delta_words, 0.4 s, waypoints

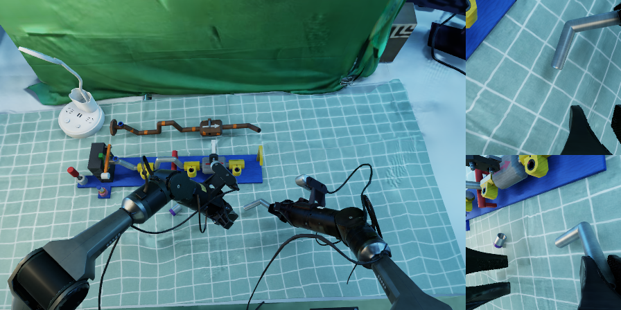R 123 810 233, -60 71 36, 74 67 -9, 15. L 3 793 221, 55 84 -2, 53 -37 -76, 29. Camera 902, 1 90 43, 100 -2 0

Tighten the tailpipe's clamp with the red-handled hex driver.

R right 12 down 6 away 74 tipnear 10 cw 16 tipleft 12 close 15 L right 0 tipaway 0 open 1
